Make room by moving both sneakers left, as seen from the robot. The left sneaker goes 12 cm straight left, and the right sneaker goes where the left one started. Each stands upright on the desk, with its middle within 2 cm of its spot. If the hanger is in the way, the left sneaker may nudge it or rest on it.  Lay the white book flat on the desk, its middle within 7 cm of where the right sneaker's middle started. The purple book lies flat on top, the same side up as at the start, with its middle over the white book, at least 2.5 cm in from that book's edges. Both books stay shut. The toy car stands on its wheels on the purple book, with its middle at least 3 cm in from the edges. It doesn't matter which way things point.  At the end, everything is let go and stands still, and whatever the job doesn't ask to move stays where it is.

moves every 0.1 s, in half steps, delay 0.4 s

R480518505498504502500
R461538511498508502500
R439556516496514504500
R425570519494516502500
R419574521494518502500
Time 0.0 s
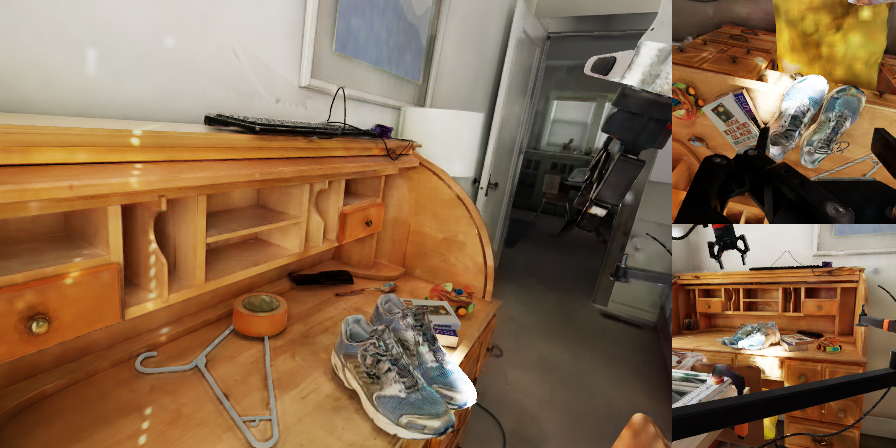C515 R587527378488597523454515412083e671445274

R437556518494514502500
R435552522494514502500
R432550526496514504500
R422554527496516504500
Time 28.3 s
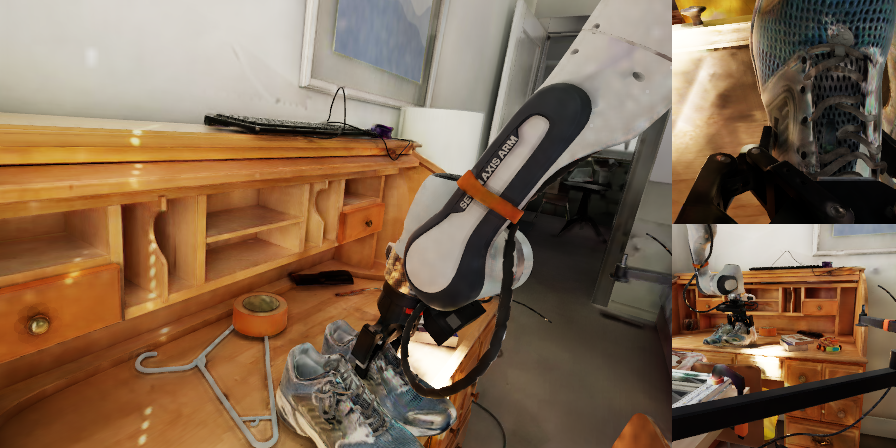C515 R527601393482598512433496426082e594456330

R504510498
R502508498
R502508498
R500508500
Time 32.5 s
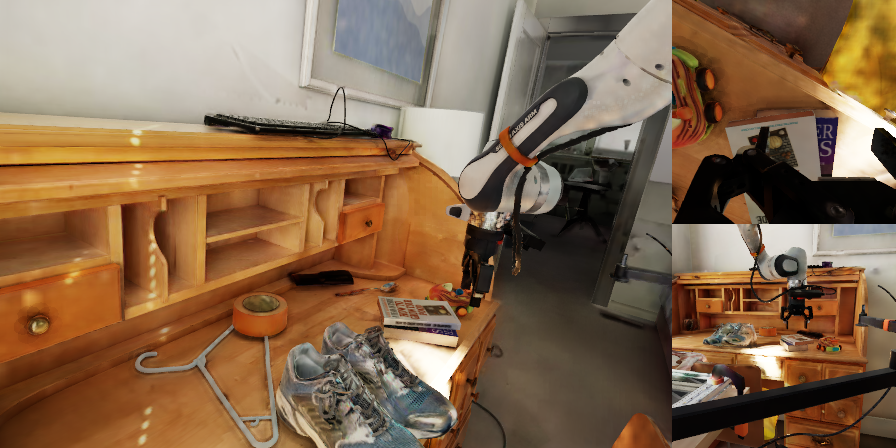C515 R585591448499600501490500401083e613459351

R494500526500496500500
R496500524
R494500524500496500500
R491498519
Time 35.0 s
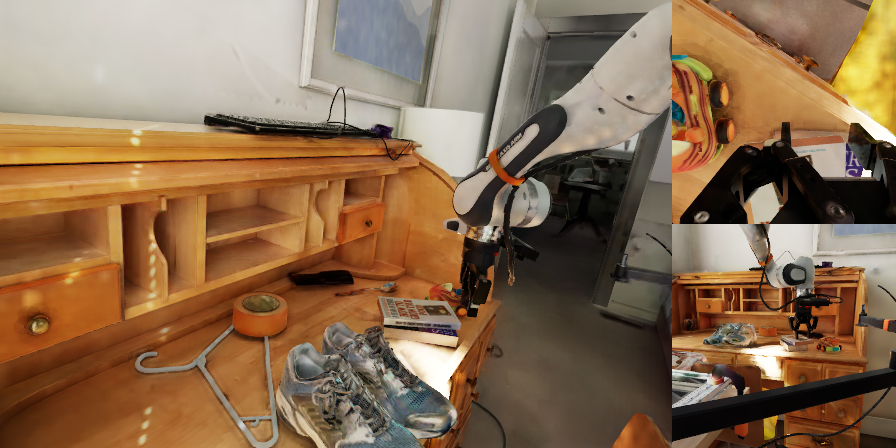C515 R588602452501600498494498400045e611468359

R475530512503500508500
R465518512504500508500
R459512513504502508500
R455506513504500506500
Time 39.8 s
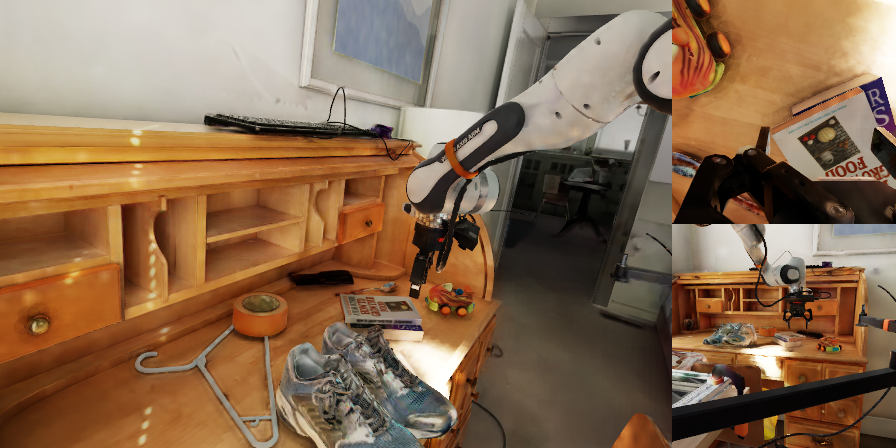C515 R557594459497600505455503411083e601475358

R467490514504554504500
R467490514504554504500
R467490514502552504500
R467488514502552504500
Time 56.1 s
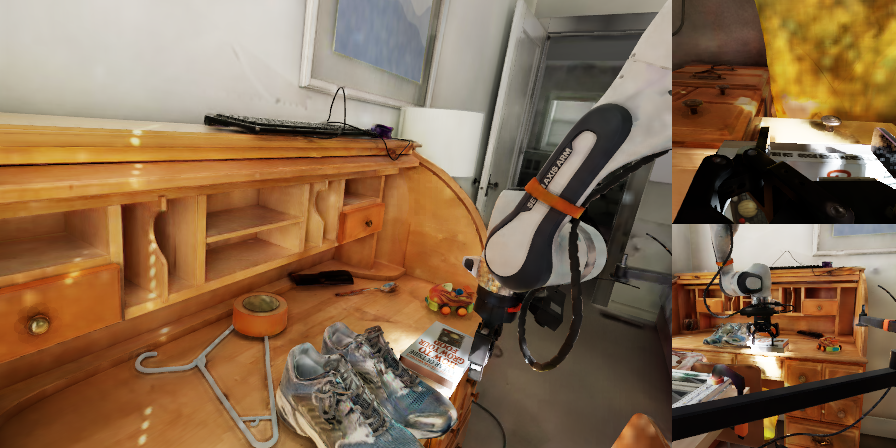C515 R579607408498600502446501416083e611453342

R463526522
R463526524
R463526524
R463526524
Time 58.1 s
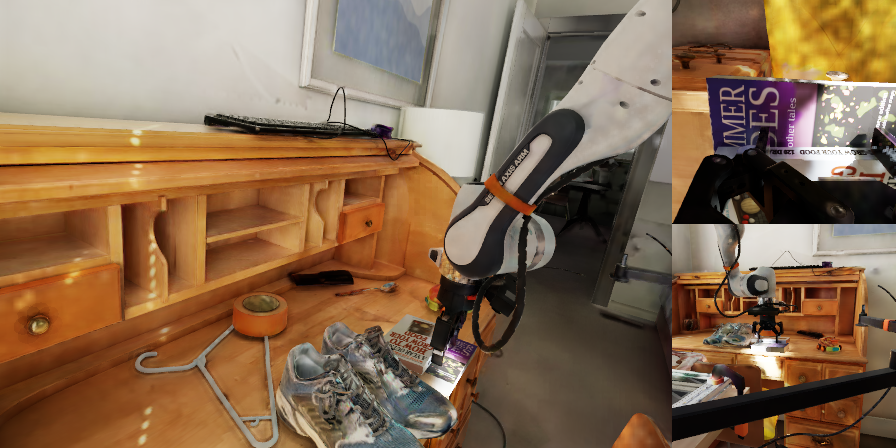C515 R564608418498600502446500416083e605460346

R475520520
R475518518
R477518517
R475518518
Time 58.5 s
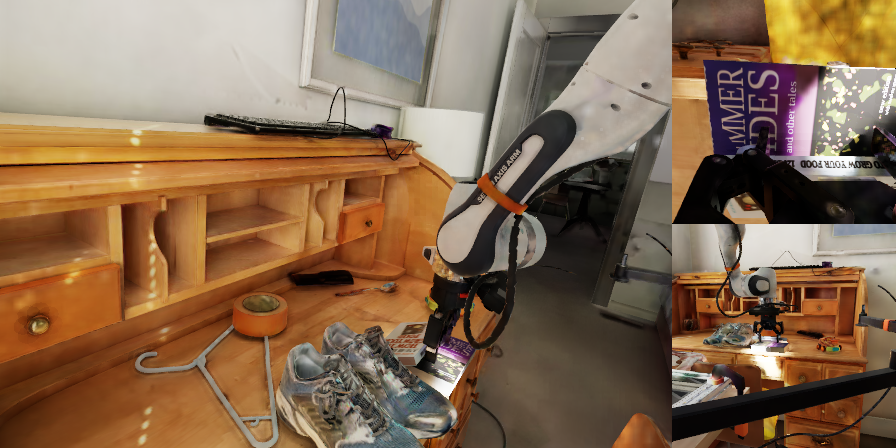C515 R561608420498600502446500416083e604461347

R475518518
R475518518
R479520515
R483520513
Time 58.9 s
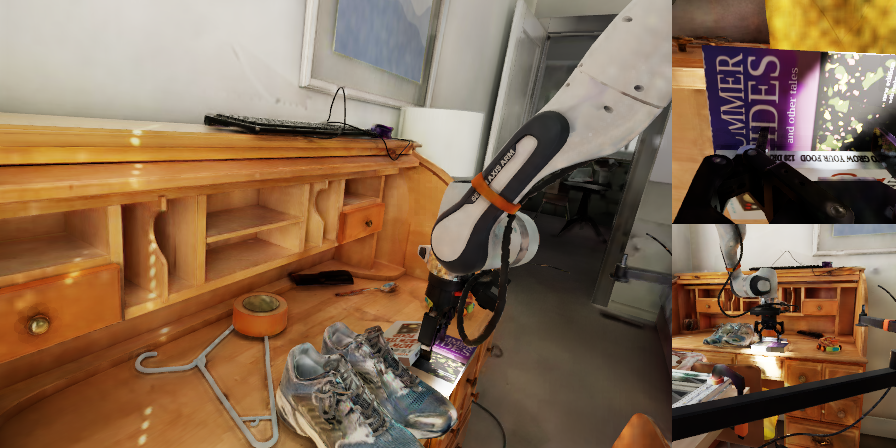C515 R560608421498600501446500416083e603462348

R487520511
R491520509
R491518509
R490518507
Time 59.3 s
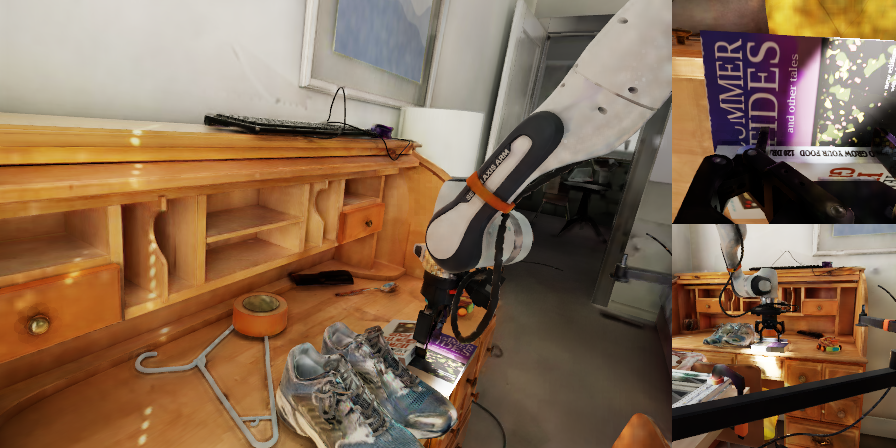C515 R558608422498600501446500416083e602463348

R492516506
R494514506
R500508506
R500500500500500500500
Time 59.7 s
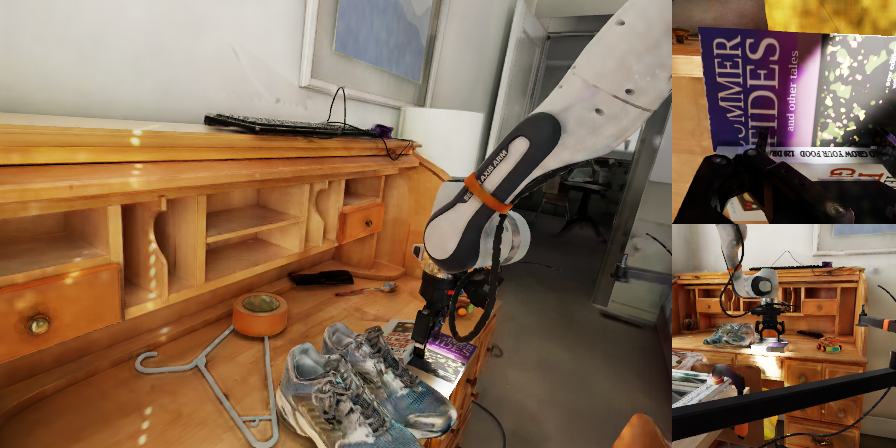C515 R557609423498600501445499416083e602464349

R500500500
hold
hold
R511478491500500500487
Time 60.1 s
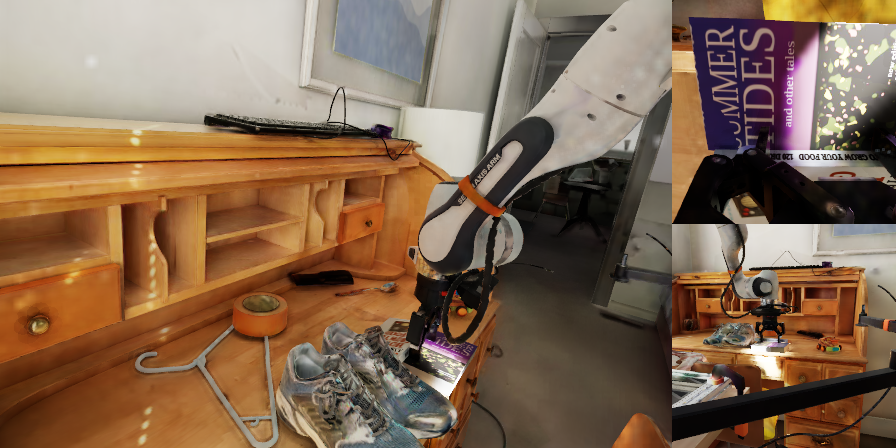C515 R556610423499600500444500417083e601465349

R523454485500500500487
R538434474496504506489
R554420461491510515500
R562428460486518525500
R564442460480522535500
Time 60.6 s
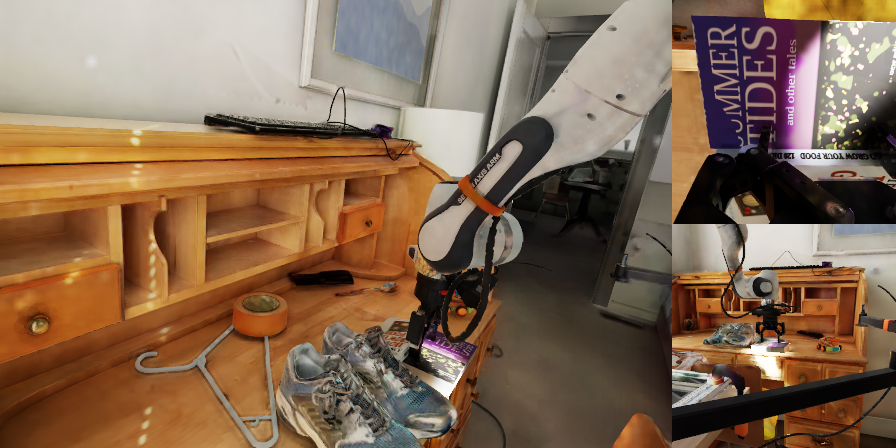C515 R556609424499600501444500417070e602464349

R560458462478524539500
R556468464477524542500
R550474467479524541500
R546474467479524541500
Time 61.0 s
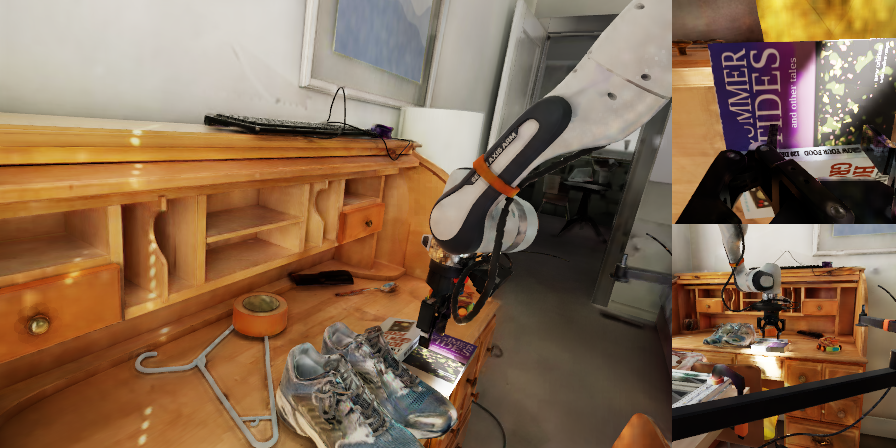C515 R561602422490599496437491423069e608459348

R544474469481526541500
R542474469481526541500
R542474471483526541500
R542474473483526541500
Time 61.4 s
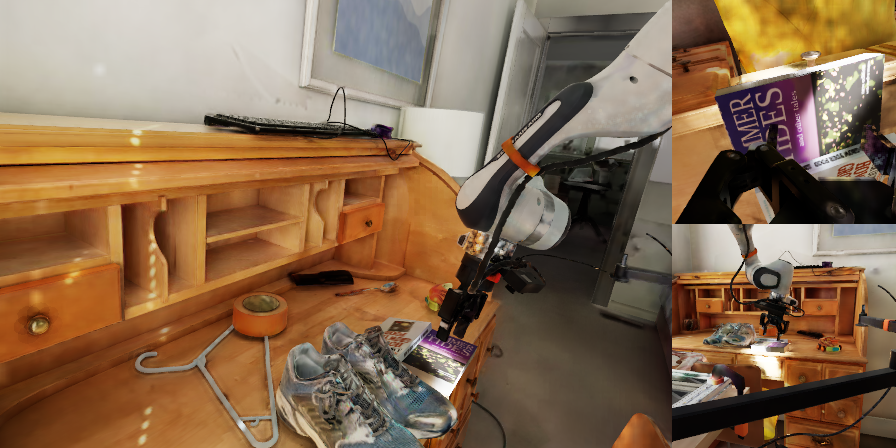C515 R568600420469594487431468435069e619456350

R542474473483528541500
R543476475483528541500
R541480477483528541500
R541484479485528541500
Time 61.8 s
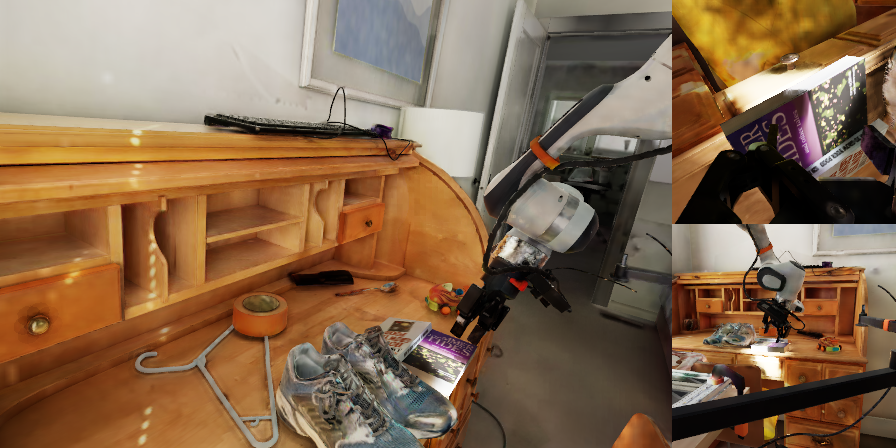C515 R574599418449584482431447451069e629456353

R539488480485530541500
R537490482483530541500
R531502482483530541500
R525512486483530541500
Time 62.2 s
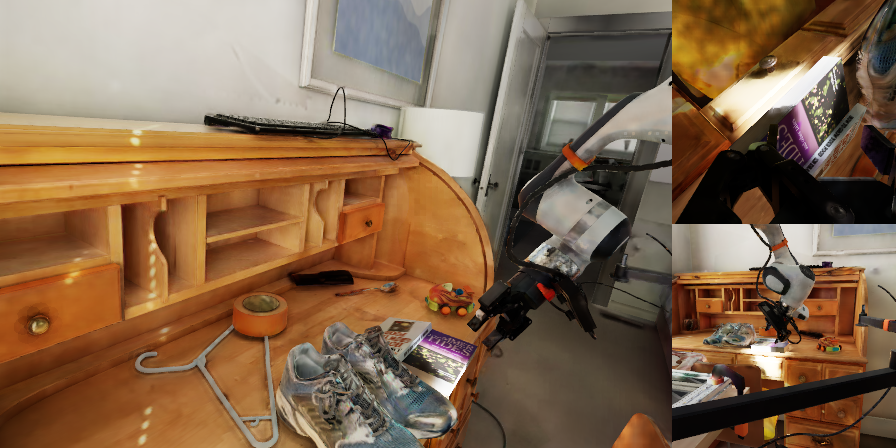C515 R580596416431570482437429468069e637457354

R515534489483532541500
R506550494483532541500
R498566500483534541500
R494574506485534541500
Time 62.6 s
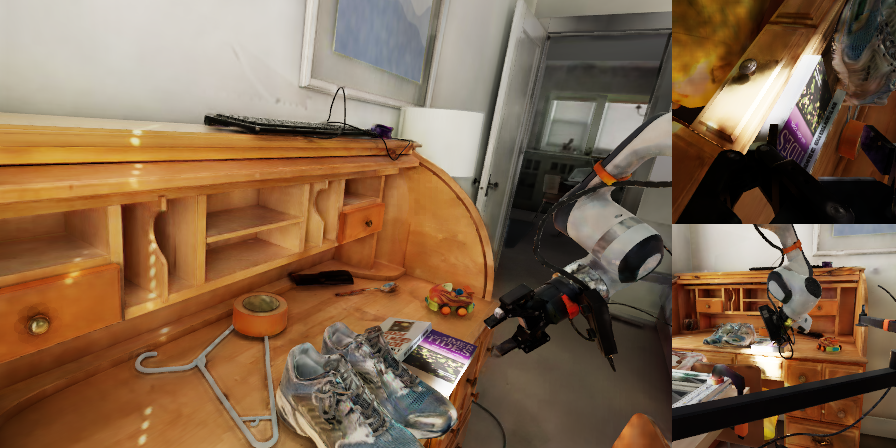C515 R585595414416552486449415485069e645461358

R481572511486532539500
R469566514488528535500
R453544517494522524500
R447524517499514514500
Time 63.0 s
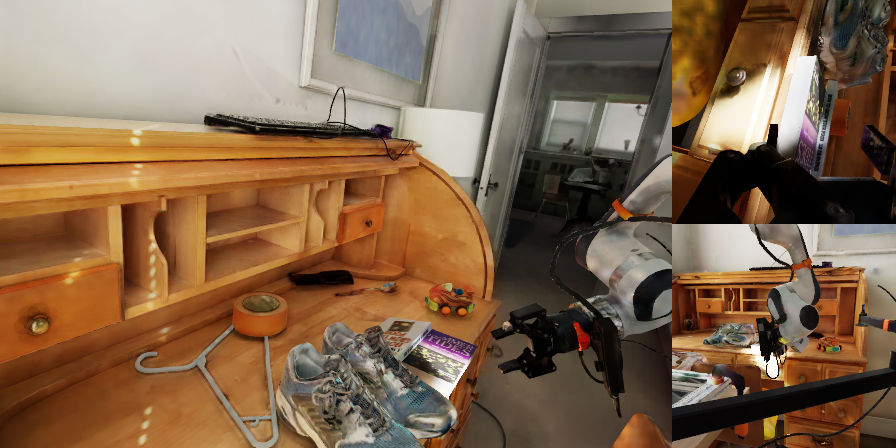C515 R586603412406534495466406503069e653471365

R457506517503510508500
R465496514504506502500
R473496512504506498500
R474498508504506498500
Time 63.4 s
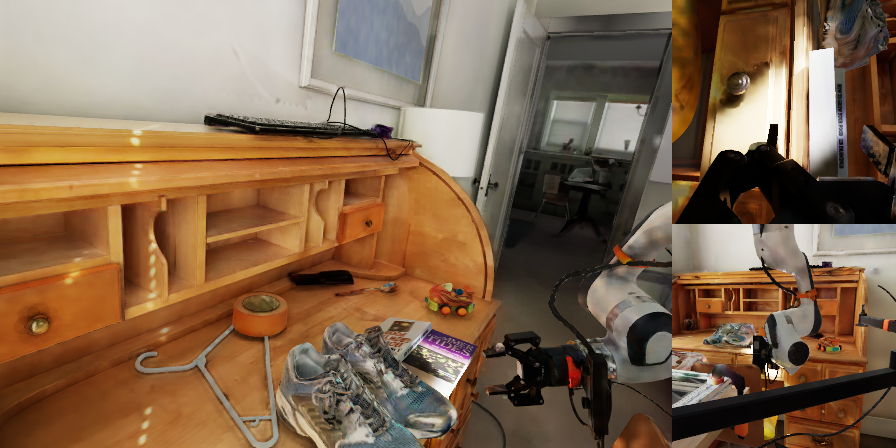C515 R580612412402520503480403513069e658484371

R480502503504504496500
R482506501504504496500
R484508501504504494500
R482510501504506494500
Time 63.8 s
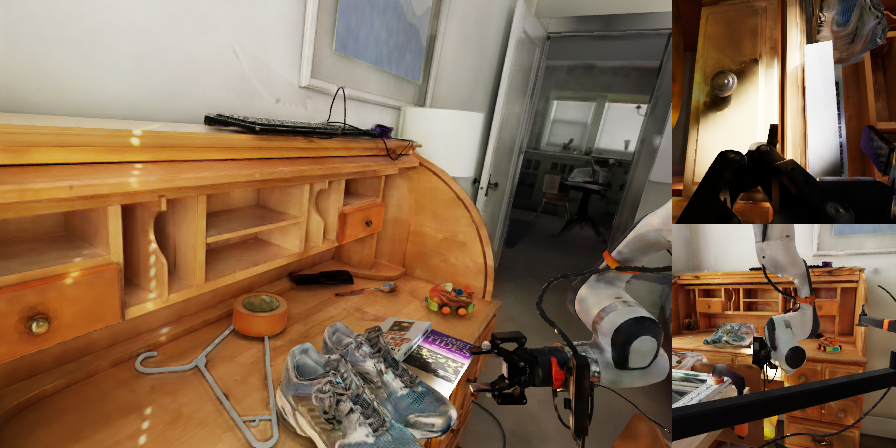C515 R575611414401517504484402512069e657487373

R480510501504506494500
R482510499504504494500
R490512499504504494500
R496512500504504494500
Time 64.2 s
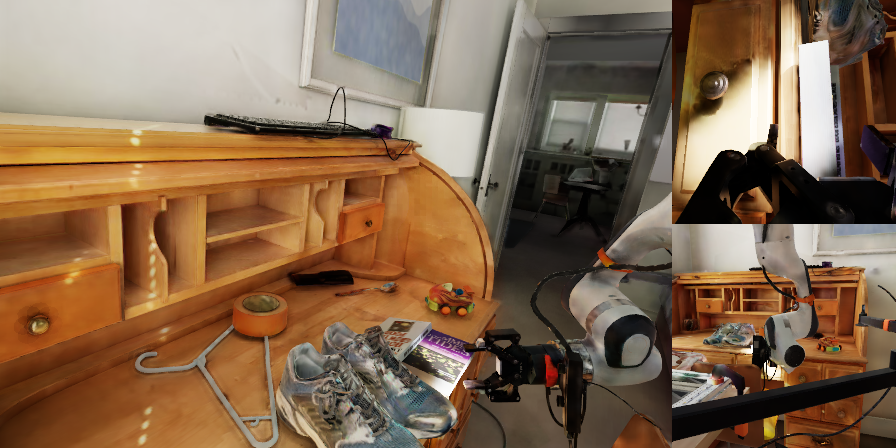C515 R572610415401516504484402512069e656487373

R500512500504506494500
R502510500504506494500
R502510500504506494500
R500506496502504496500
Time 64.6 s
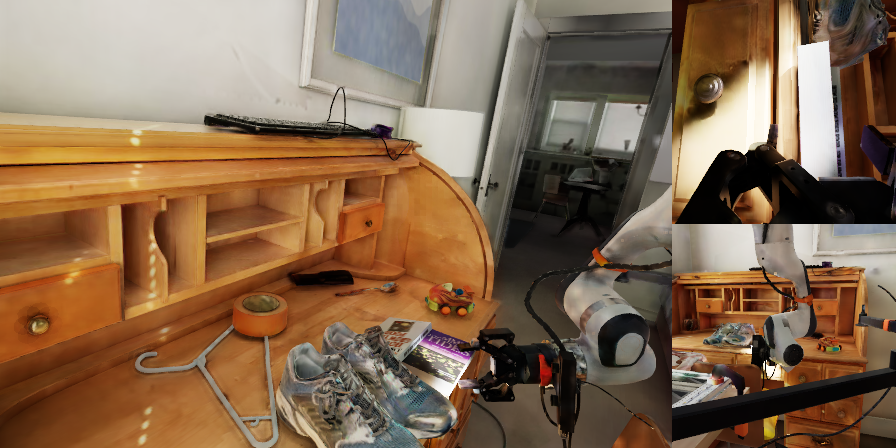C515 R570610414401516503484402512069e655487373

R500502494
R499500492
R502498494
R502496498
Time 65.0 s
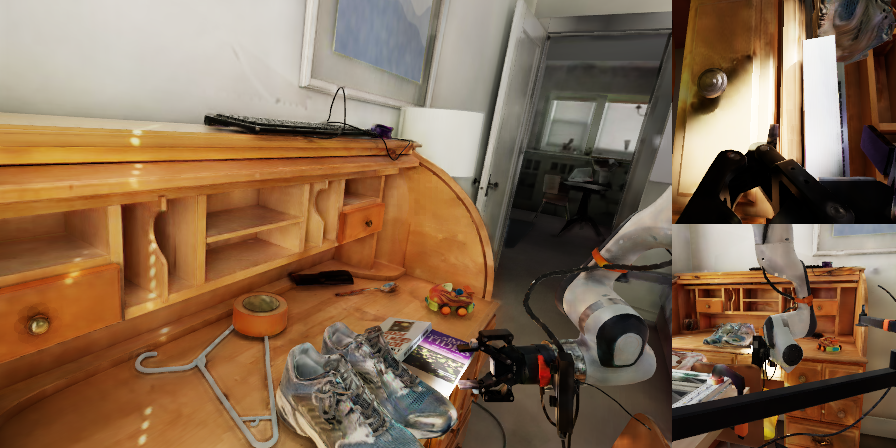C515 R570612416402518505483402512069e655487373

R502496500
R502494500
R502494502
R502494500
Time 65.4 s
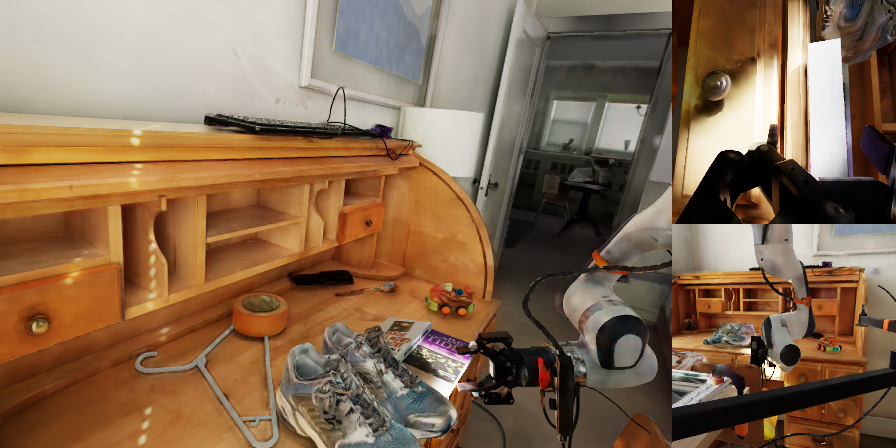C515 R570612415402519506482402512069e654487373

R502496500
R502496500
hold
hold
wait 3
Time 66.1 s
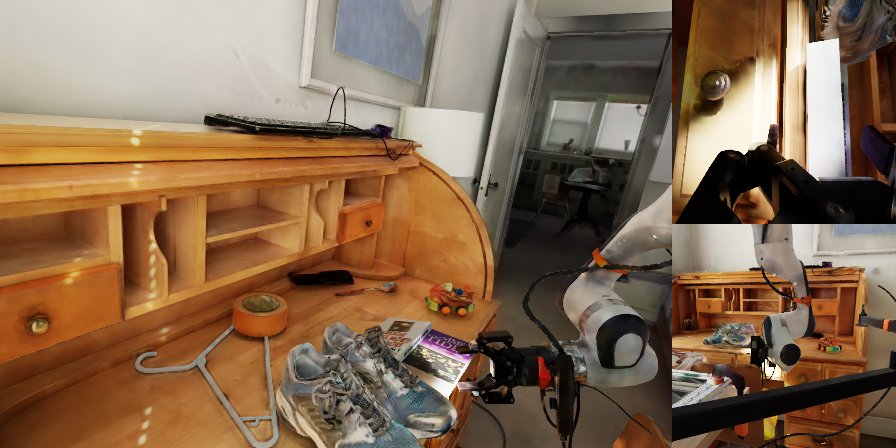C515 R570612415402519506482402511069e654487373

R502500500500500500460
R502500500500500500460
R502500500500500500460
R502500500500500500460
R500500500500500500460
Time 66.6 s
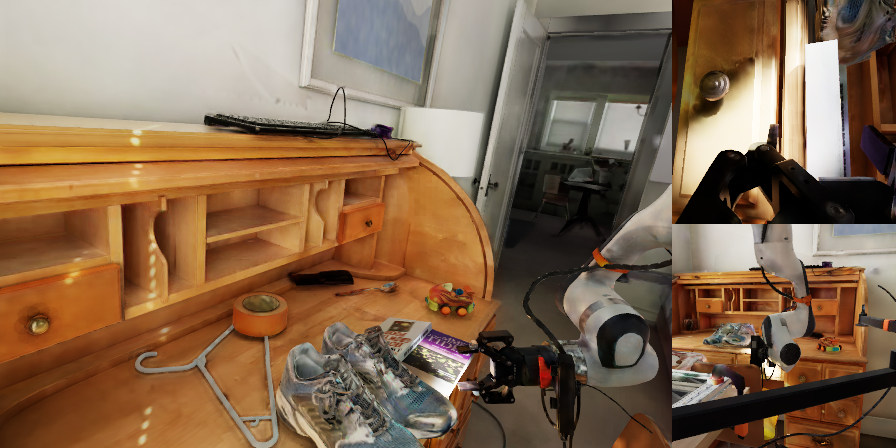C515 R570612415402519506482402511066e654487373

R500500500500500500463
R500506500500500498467
R500506500500500498467
R500506500500500498467
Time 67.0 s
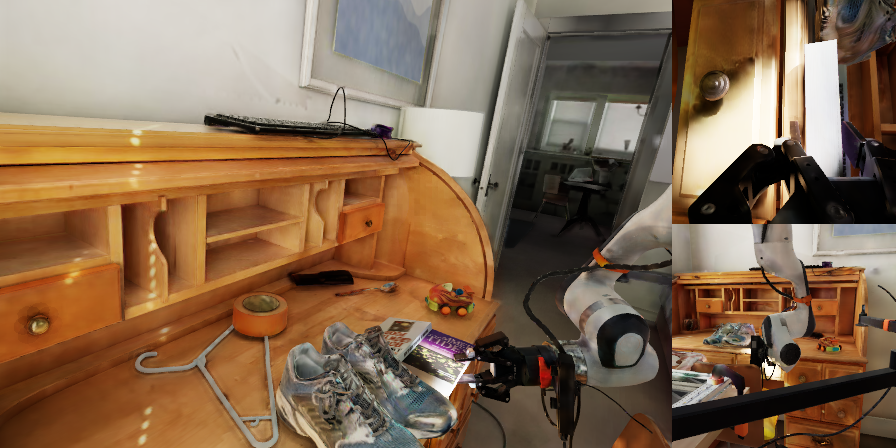C515 R570611415402518506482402511033e654487373

R500506500
R500506500
R500506500
R500504500
R500504500
R500504500
R500504500
R500504500
R500504500
R500506500
R511500491
R523494485
R533478478
R540462473498500496490
R535432476496500494490
R525404482494498492490
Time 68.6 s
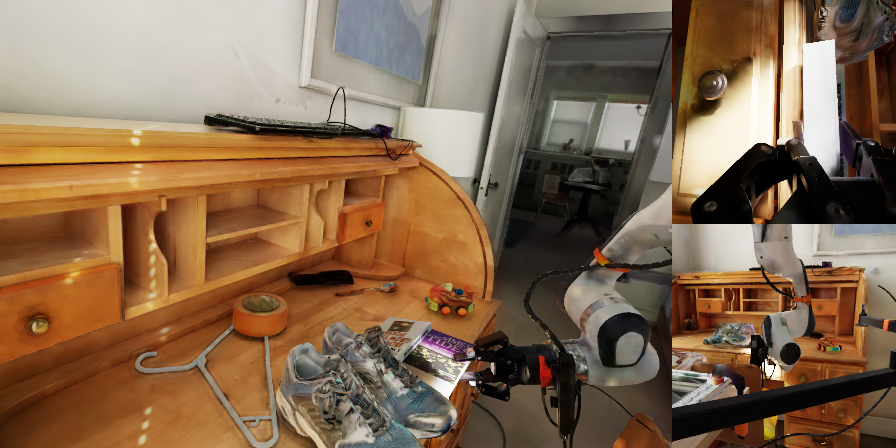C515 R570611415402519506482402511033e655485372

R490392501491498491490
R461388517491498491468
R430410529492496493469
R410434534492496495469
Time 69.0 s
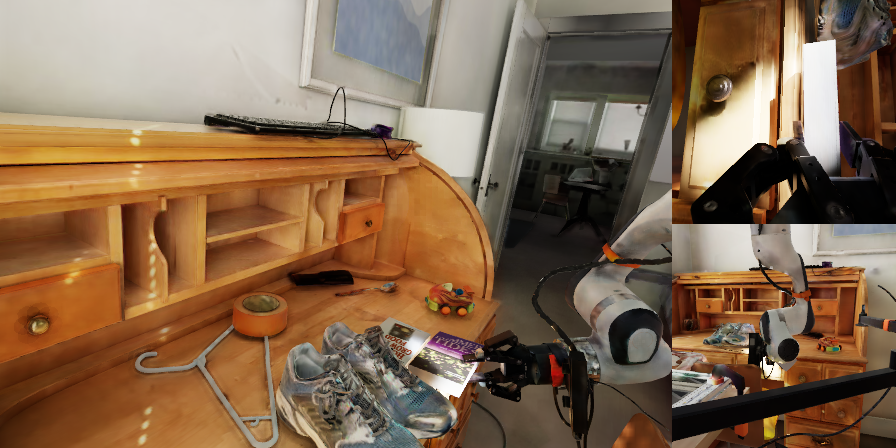C515 R575608412403523507478403513031e654479369

R420456527494496498490
R420468535494498502490
R421472547494500502490
R433474548496500504490
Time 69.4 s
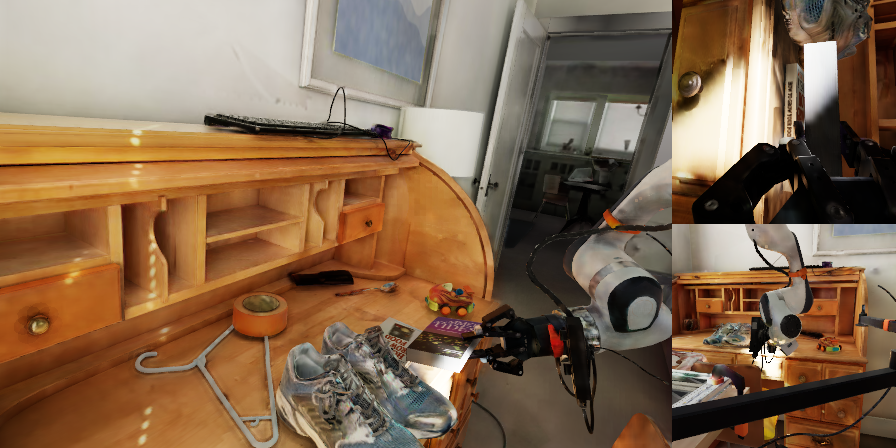C515 R569597416405531505470406517030e649470365

R431478550496500504490
R433482546496500506490
R437486544496500506490
R442490540497500508490
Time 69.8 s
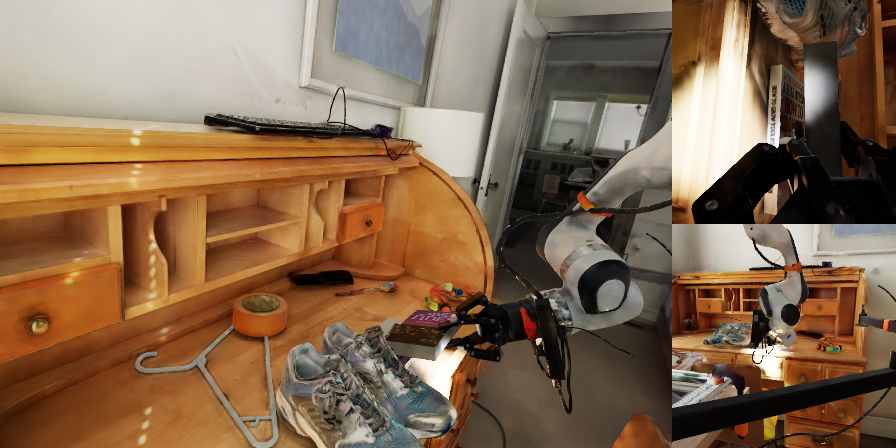C515 R559596419407535504466408519030e643468364

R454498533497500508490
R466504528497500510490
R473506524497500510490
R477506523499500510490
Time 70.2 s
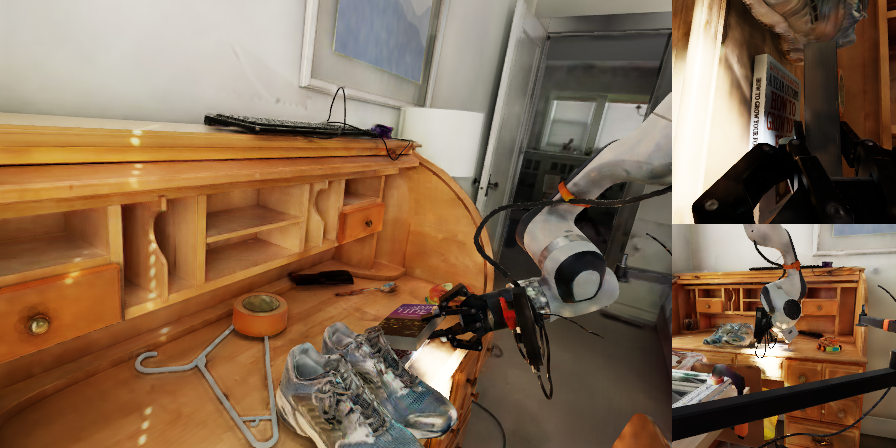C515 R552595423408538504463409520030e639469365

R479506521499500510490
R479504519501500510490
R479504517501498510490
R481500515501498510490
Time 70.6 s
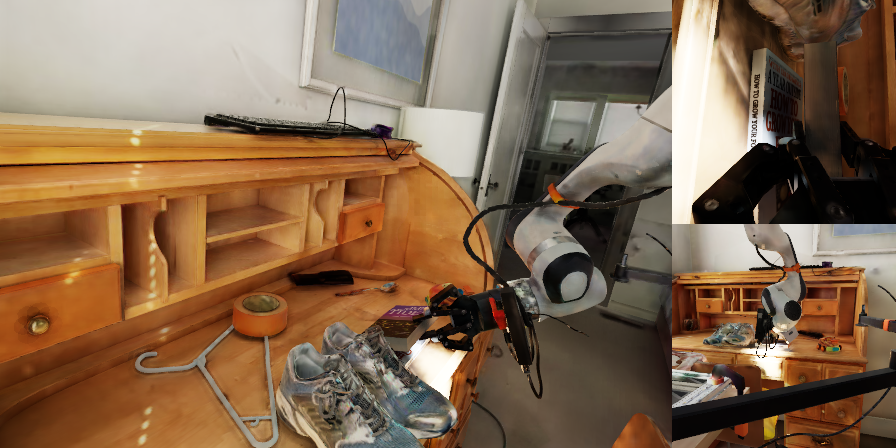C515 R550598425408538503463409521030e637471367

R481498513501498510490
R481498513501498510490
R481498513501498510490
R481498513501498510490
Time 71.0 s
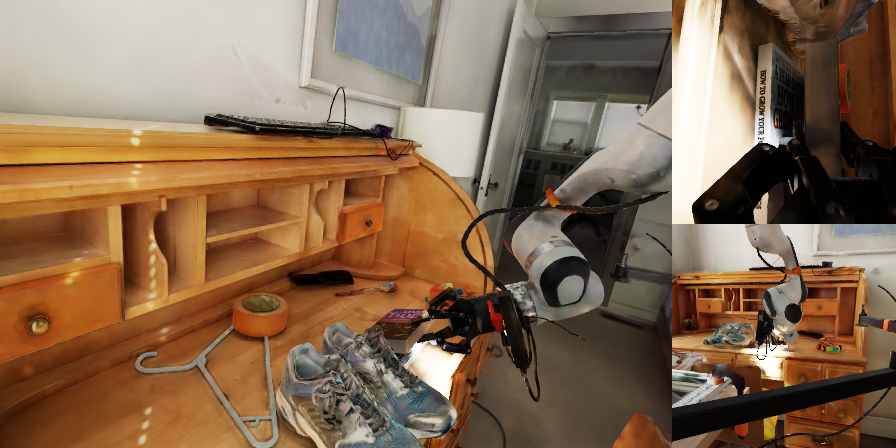C515 R550599425408538504464409522030e637473368

R483498513501498510490
R485498511501498508490
R488498507500498506490
R492496503
R496496500
R498496500
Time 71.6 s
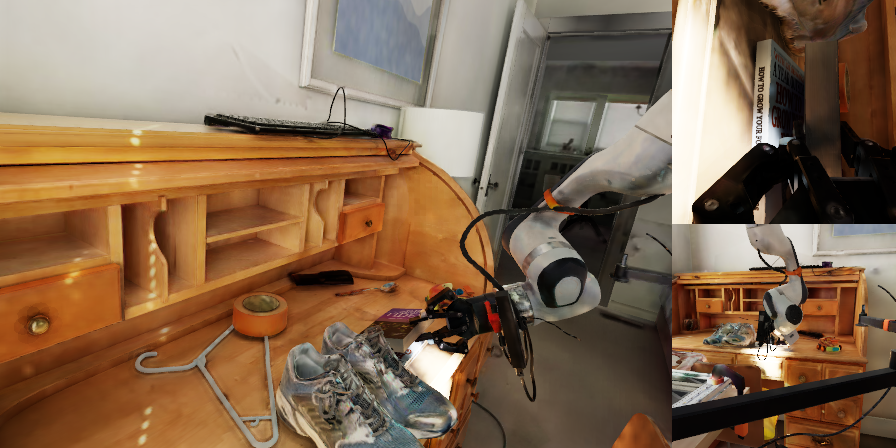C515 R549600427407536504465409522030e637474369

R500496498
R502494498
R502494498
R502496498
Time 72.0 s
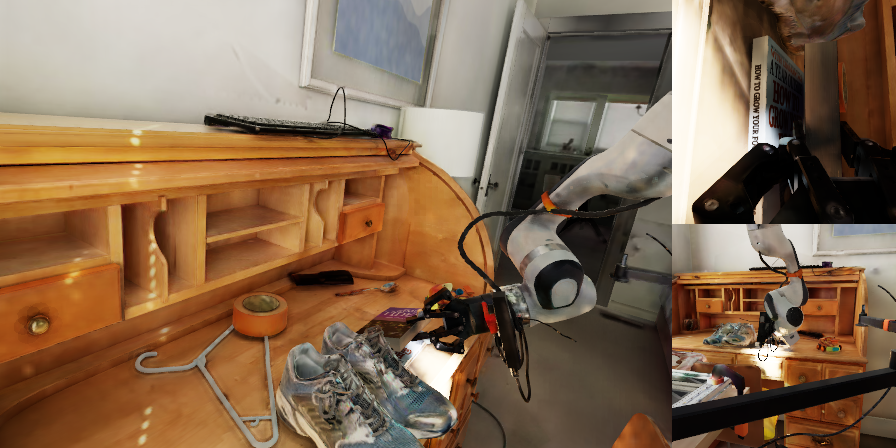C515 R547600427406535504467408522030e637476369

R502496498
R502496498
R502496498
R502496498
R502496498
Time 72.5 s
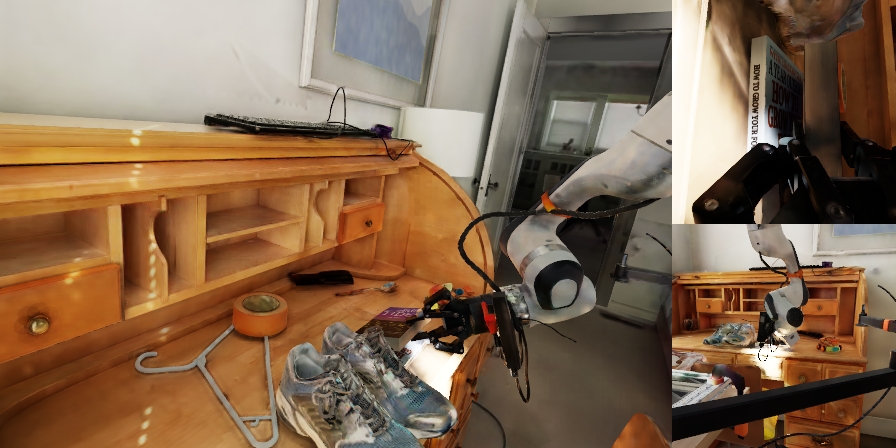C515 R547600427406534503467408522030e637476369

R502496498
R502496498
R502496498
R502496498
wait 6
R500502496498500498540
R500502498498500496540
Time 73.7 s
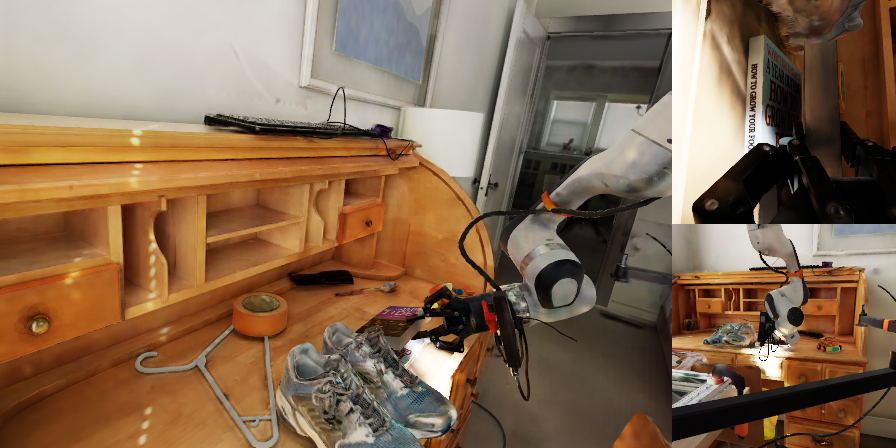C515 R548599427406534503467408521030e637476369

R498504500496500494540
R500506500494500492540
R500510500493500490536
R502514502493502490526
R502516504493502488517
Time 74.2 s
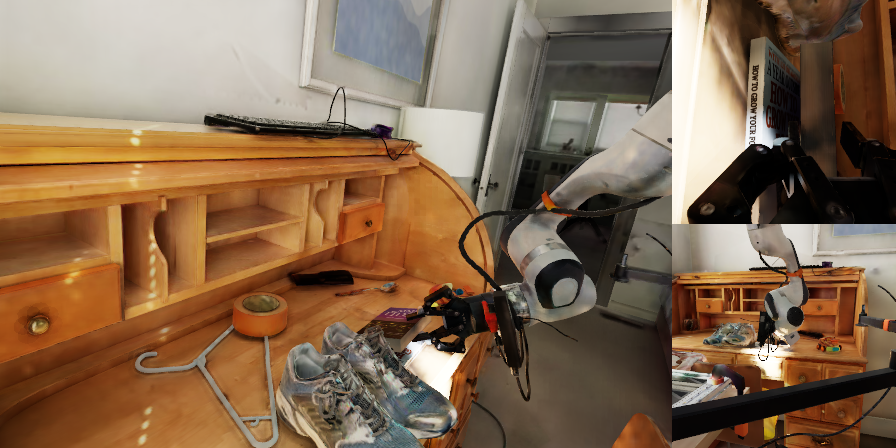C515 R547599427406535503467408521047e637475369

R504518504493502488508
R518514497493502488500
R529508490495502490500
R545504483497502490500
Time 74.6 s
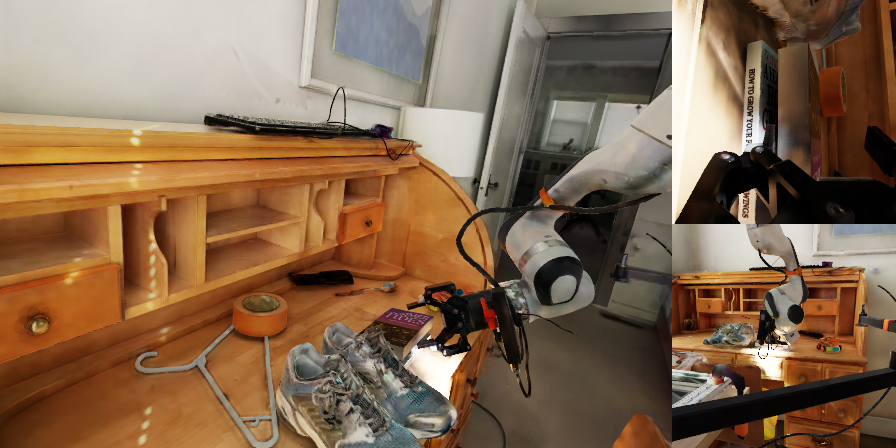C515 R547599427407536501465409523083e636474368

R557498476499502492500
R555484478505492486500
R551470483513484479500
R541456489518474473500
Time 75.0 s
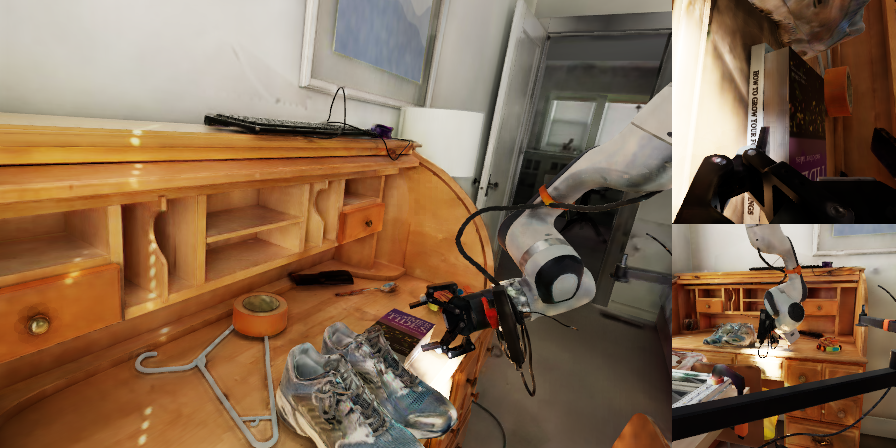C515 R549599426408539501462411524083e636472367

R534450494522470469500
R520458499524470464500
R508470501526470462500
R492486506526470462500
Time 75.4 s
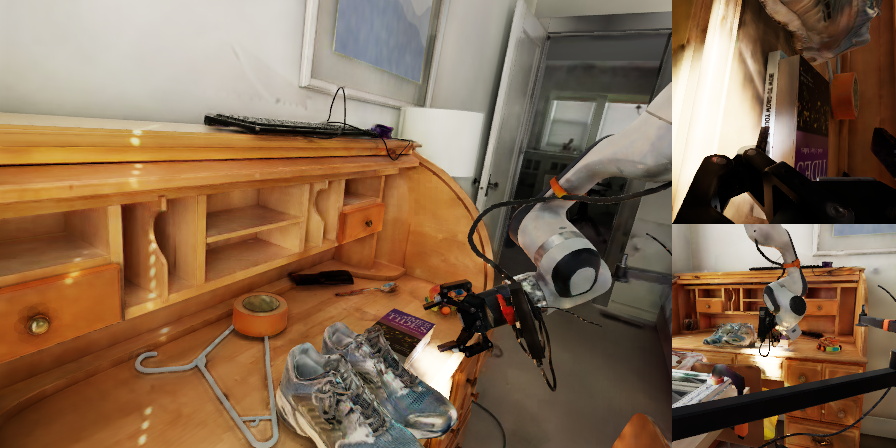C515 R557595423411546496454412516083e636466363

R481498511528470462500
R475506518528470462500
R472510526528470464500
R470508532528470464500
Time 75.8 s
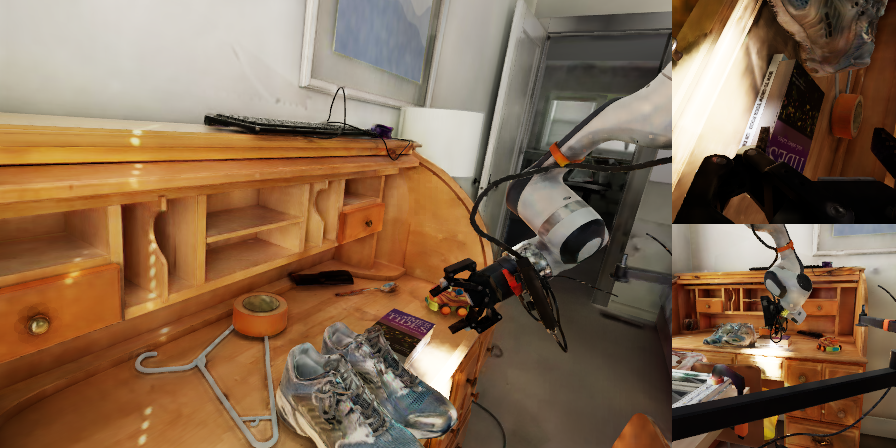C515 R559587423421560488440420495083e632459356

R470508538530470466500
R470508540530470466500
R468506540530468468500
R466506538530468468500
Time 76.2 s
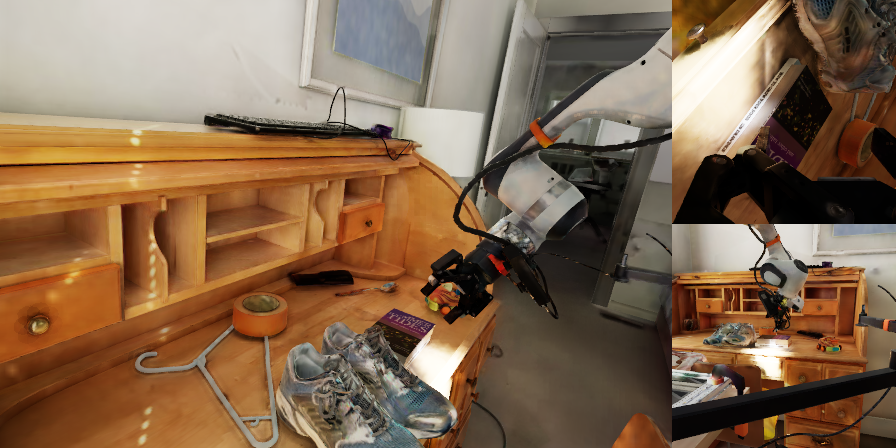C515 R555586423436575484429434474083e626456352

R464506538530468468500
R464506540530470468500
R462504540530470470500
R453512545530468470500
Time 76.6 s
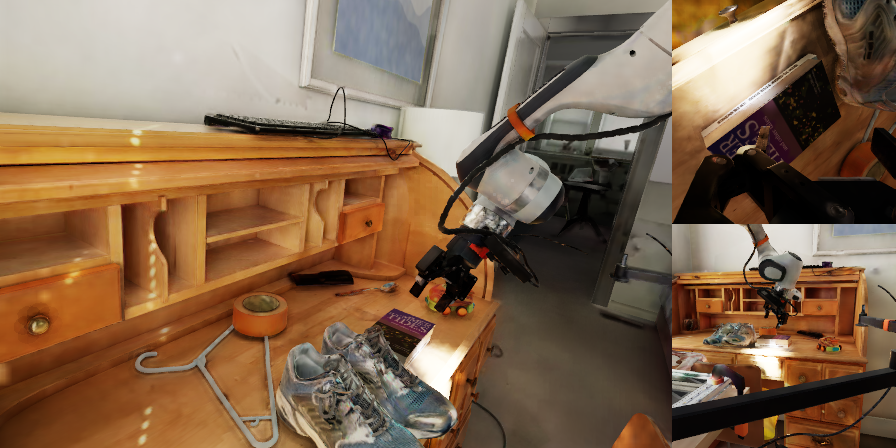C515 R551585425453587484427452452083e620455349

R445520552530468470500
R436534558526472474500
R432548560523476479500
R436556560517482485500
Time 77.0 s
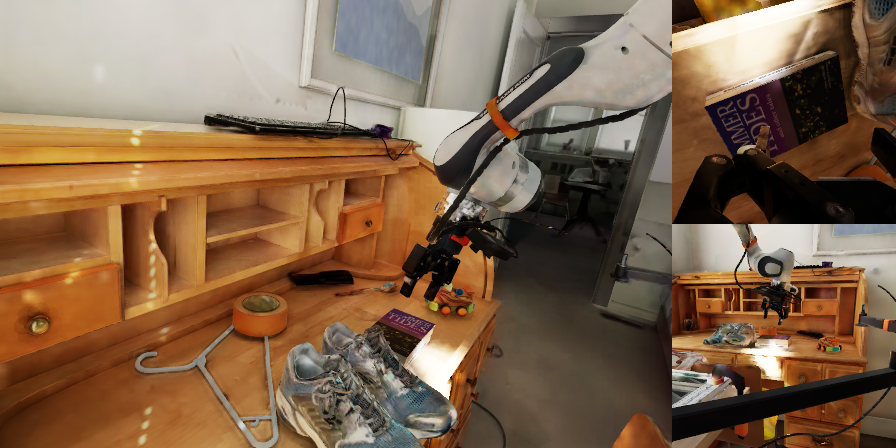C515 R547584428471595490430472434083e613456347

R443556556513486487500
R455550551509490491500
R461542545510492493500
R464538538508492494500
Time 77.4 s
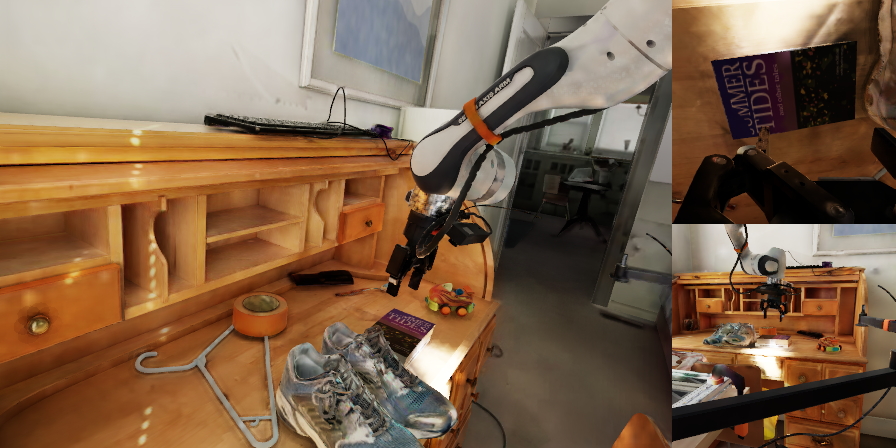C515 R540584432485599498438489422083e606459347

R466534534506494496500
R466534530506494496500
R466536528504494496500
R468536526504494496500
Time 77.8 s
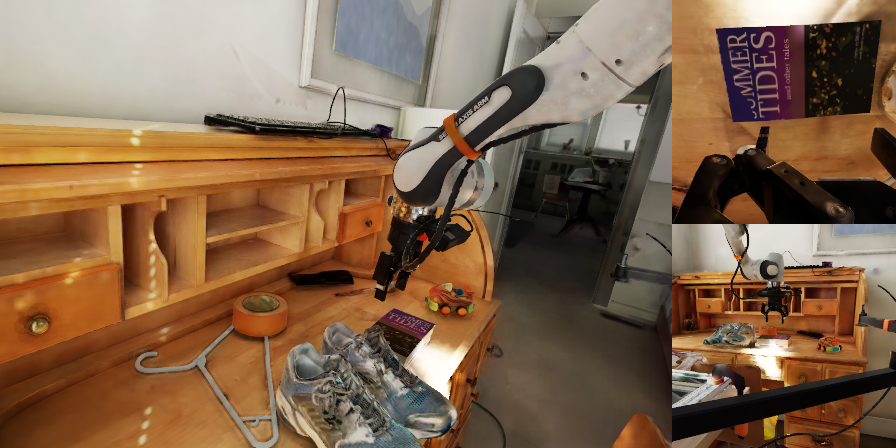C515 R537588436489599502442495419083e602464349

R469534524504496496500
R473532522
R477530519
R481528517
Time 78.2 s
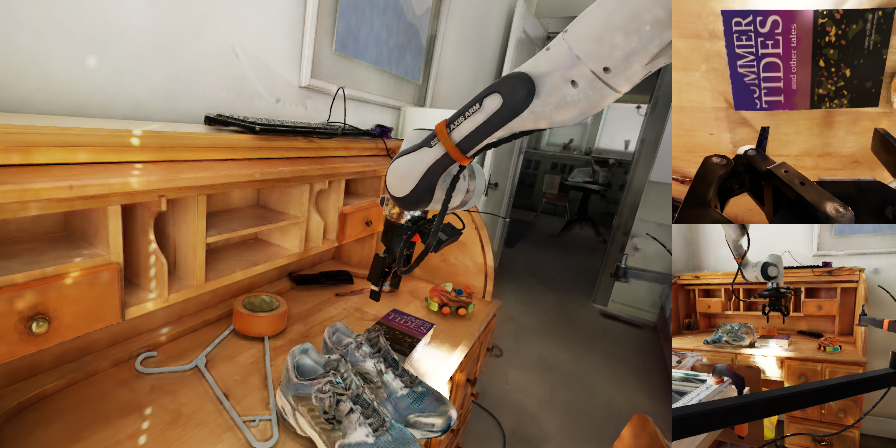C515 R534589438491600504444498417083e600466349

R483526515
R485526515
R483526513
R485524513
